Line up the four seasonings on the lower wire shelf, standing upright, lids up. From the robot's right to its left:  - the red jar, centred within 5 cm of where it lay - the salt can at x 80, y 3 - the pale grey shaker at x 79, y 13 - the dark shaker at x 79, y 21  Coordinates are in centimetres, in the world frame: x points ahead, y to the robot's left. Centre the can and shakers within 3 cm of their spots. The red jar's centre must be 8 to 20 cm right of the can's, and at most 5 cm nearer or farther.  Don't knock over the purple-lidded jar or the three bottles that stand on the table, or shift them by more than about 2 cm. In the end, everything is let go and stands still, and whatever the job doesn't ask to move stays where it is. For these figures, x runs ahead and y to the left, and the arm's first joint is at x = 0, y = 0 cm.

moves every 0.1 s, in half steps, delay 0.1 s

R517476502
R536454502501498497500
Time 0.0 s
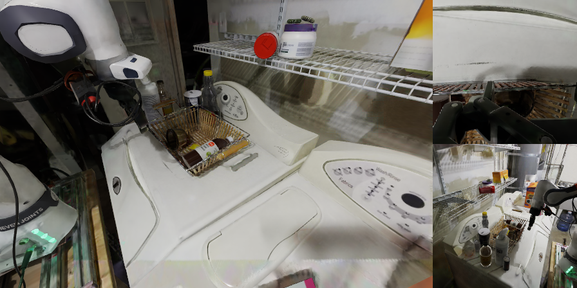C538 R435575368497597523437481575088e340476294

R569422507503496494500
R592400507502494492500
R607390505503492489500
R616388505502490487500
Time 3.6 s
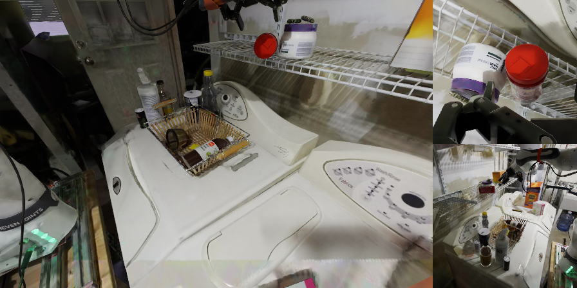C538 R528514386544570556412519544088e384471322

R513488502
R513488502
R513488502
R513490502
R513490502
R511492503
R509492504
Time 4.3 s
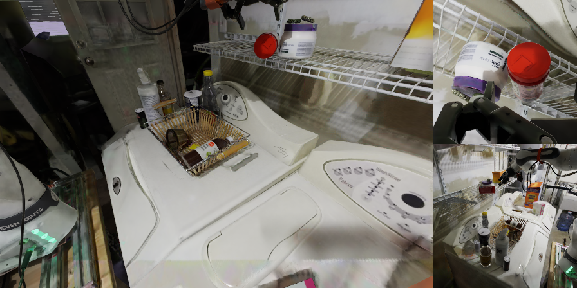C538 R529514386544570557412519544088e384471322

R509494504
R508494502
R505496501
R505496501
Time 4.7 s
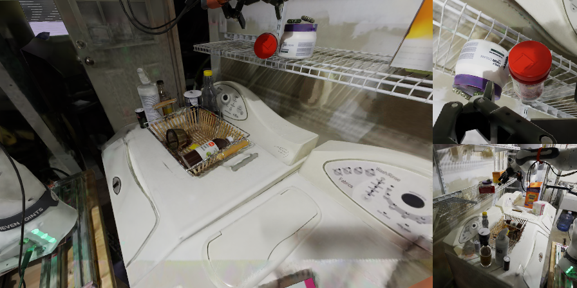C538 R529513387544569557412520544088e384471323

R505496501
R504496500
R504496500
R504496500
R504496500
R505496501
R504496500
R503498501
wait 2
R499502505496500493500
R495506507493498488500
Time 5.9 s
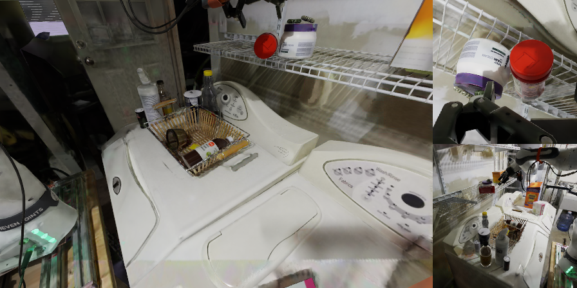C538 R530512387545569557413521544088e384471323

R489514513486498476500
R481526515478496466500
R474534522472494460500
R464534526471492459500
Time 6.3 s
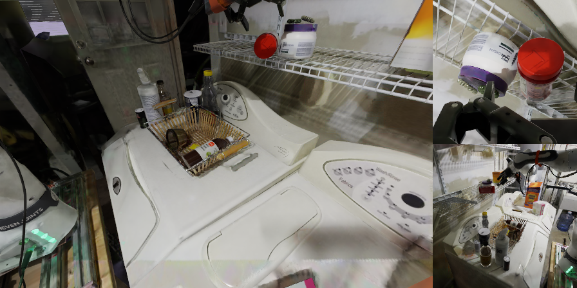C538 R532515389555566551417537541088e384471324

R466532525470490457500
R469530523471490454500
R478530517472490456500
R484530516472490456500
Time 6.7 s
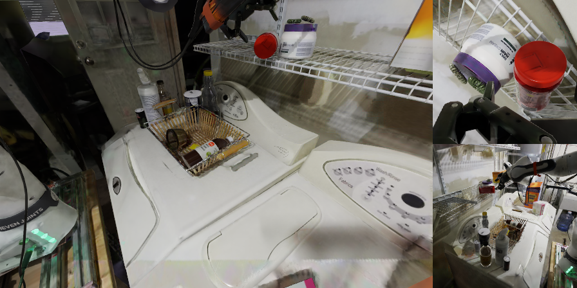C538 R531520394569558543429564529088e383471325

R499532519480494470500
R514534520488496484500
R519530517496498493500
R523524516
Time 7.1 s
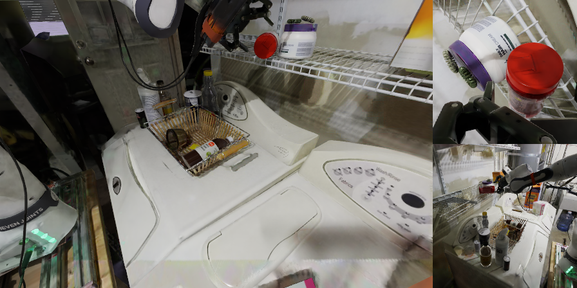C538 R532525397573554541434572523088e384472327

R525516515
R523510516
R522508515
R521506513
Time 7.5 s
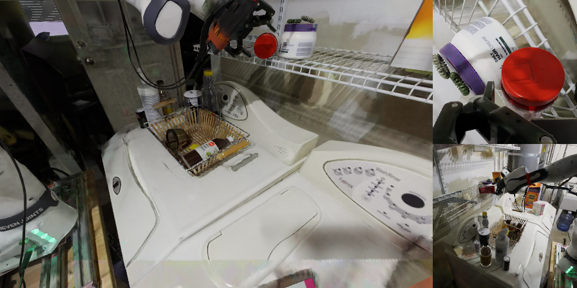C538 R535528398574554541434572523088e387473331

R520504511
R518504511
R518506511
R515504510
